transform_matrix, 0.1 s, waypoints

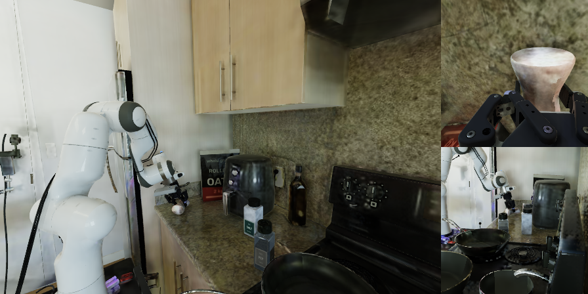R 482 336 33, 32 -8 -95, -58 78 -25, 58. Camera 27 -648 530, 61 78 -14, 79 -62 -2
matrix: -0.754 -0.576 0.317 0.482 -0.625 0.777 -0.075 0.336 -0.203 -0.255 -0.946 0.033; gripper: 0.058

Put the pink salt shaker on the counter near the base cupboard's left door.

matrix: -0.743 -0.594 0.309 0.484 -0.637 0.769 -0.057 0.344 -0.203 -0.239 -0.950 0.024; gripper: 0.019
